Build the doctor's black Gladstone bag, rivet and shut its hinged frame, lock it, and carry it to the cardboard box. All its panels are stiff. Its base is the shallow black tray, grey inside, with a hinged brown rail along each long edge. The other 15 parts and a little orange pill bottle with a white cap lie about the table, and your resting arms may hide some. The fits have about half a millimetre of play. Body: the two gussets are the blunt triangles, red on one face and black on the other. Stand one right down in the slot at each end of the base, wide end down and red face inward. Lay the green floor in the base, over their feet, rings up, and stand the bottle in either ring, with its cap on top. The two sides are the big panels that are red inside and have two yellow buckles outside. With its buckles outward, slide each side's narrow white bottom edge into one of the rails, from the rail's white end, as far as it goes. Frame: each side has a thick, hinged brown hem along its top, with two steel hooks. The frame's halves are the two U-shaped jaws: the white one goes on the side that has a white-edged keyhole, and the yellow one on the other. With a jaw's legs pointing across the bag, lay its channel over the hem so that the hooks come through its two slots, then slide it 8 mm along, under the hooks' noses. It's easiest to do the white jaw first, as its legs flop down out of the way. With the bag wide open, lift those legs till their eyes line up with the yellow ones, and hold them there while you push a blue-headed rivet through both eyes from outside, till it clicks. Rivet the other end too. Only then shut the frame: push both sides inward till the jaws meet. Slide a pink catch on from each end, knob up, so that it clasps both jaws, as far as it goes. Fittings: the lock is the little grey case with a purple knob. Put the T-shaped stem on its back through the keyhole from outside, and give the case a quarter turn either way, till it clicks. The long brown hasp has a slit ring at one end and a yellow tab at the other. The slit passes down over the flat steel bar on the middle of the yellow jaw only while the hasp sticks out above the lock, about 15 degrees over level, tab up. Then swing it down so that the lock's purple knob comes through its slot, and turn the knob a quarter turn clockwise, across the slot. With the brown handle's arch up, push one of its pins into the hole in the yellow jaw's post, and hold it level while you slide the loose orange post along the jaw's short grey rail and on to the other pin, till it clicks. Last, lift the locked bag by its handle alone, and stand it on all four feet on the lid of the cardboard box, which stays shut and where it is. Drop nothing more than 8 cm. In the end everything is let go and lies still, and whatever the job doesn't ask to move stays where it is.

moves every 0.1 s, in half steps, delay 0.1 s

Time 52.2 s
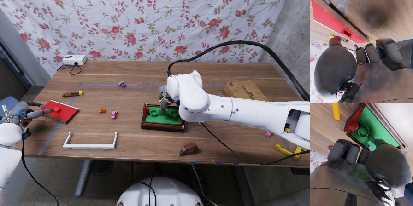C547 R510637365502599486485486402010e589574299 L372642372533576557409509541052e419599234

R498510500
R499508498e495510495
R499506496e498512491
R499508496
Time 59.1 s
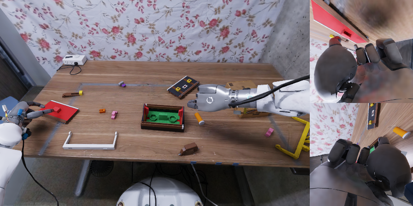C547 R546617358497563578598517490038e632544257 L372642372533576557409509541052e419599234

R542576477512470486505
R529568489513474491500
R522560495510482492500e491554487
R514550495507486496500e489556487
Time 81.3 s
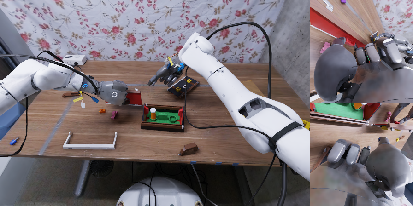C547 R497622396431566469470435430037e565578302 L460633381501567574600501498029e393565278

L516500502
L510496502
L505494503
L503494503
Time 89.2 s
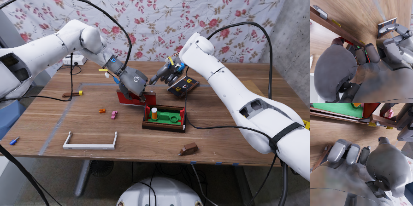C547 R499622398432568473467438428037e566578302 L477632380493593536599510493033e419550311

R545520519510508492500 L513500499e501484506
R541518518510506492500 L521500497e502482507
R551518529515508489500 L524498495
R565522536517512488500 L529496499
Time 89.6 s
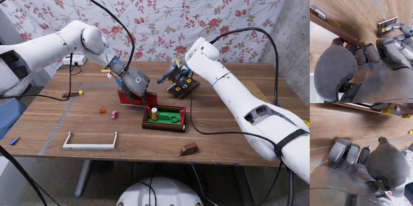C547 R509625404436575484459448425037e569581299 L478632379493593535599510493033e420549312

R543520519510508492500 L530496495
R543520519510508492500 L537496492
R551520527514508491500 L541498491e510490509
R566524534517512488500 L548500489e514488510
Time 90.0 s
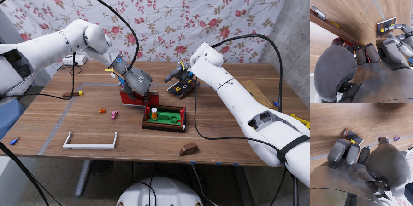C547 R520628411441580497450461423037e571584296 L483632379493593535599510494033e421548313

R545520519510508492500 L530498495
R541522518508506492505 L532496497
R551522527513508491505 L538496495
R566526532517512488500 L547496491
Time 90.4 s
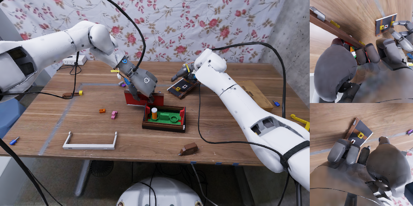C547 R528631416445583507444470422040e573585294 L487632379492593536599511494033e423547314

R545522517510508492500 L537498492
R543524517508508492500 L537500490
R553522529514510491500 L539500491e515492508
R564524534517512490500 L546500488e517490508
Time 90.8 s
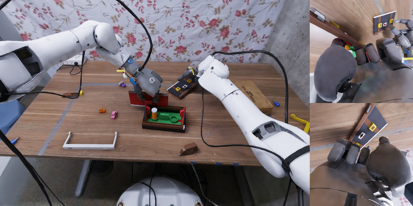C547 R540633423453586521437484424041e574587292 L494632378493593535599510494033e426547315

R539524516508508492500 L529498492
R539522518508506492500 L530496497
R547520528513508491500 L538496495
R555524528513510491500 L543496492
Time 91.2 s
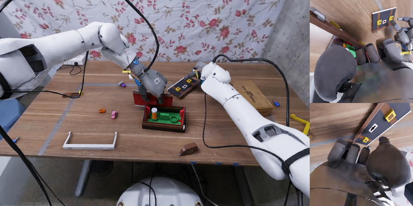C547 R548636427459586530432493427041e573588291 L497632377492593536599511494033e428547316

R542520520510508492500 L537496492
R518510511505504497500 L539500491
R503504503 L542502489
L544500488e519492507
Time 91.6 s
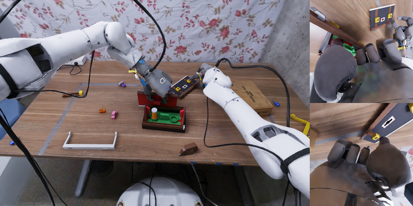C547 R555640430464586536429500430041e573588291 L503632377492593536599511493033e431547317

L535498490e515488508
L522498495
L523496497
L528498494
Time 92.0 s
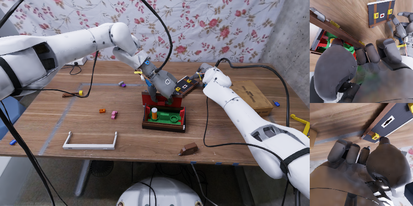C547 R555639431464586536429500430041e573588292 L507632376492593536599511493033e433546317

L524498495
L522498493
L524498493
L524496493
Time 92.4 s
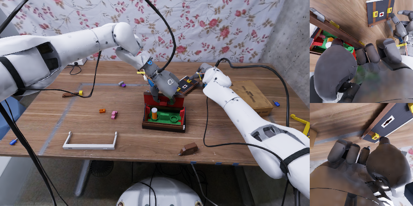C547 R555639431464586536429500430041e573588292 L509632376492593536599511493033e435546318

L520498493
L514498495e503492503
L512498495e501492502
L505498497
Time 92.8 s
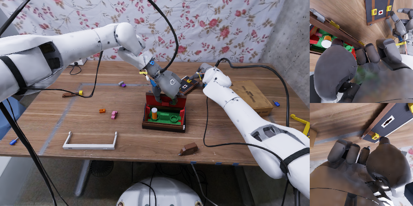C547 R555639431464586536429500430041e573588292 L511632375493593535599510493033e436546318

L507496498
L507498498
L505500497
hold
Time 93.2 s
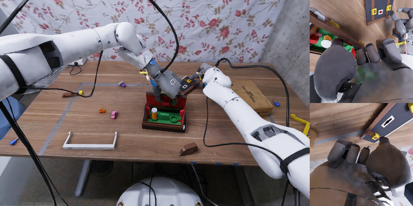C547 R555639431464586536429500430041e573588292 L512632375493593536599510493033e436545318

hold
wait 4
L502498499
L504498499
L507500498
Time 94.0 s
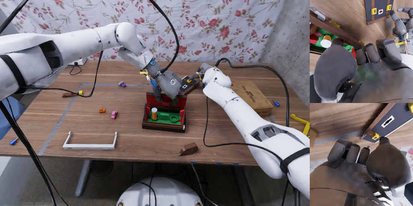C547 R555639431464586536429500430041e573588292 L512632375493593536599510493033e436545318

L507502498
L509500498
L511498497
L509500496
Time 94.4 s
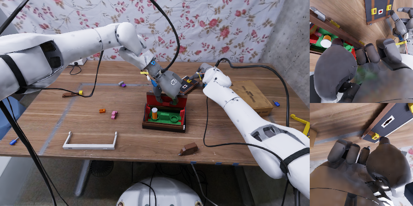C547 R555639431464586536429500430041e573588292 L512632375493593536599511493033e436545318

L507500498
L507500498
L507500498
L507500498
L505500497
hold
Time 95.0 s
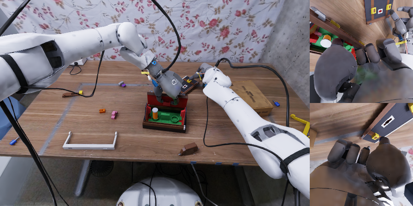C547 R555639431464586536429500430041e573588292 L513632375493593536599511493033e437545318

hold
hold
L500500498500500500520
L500500498500500500520
L496502501501500502510
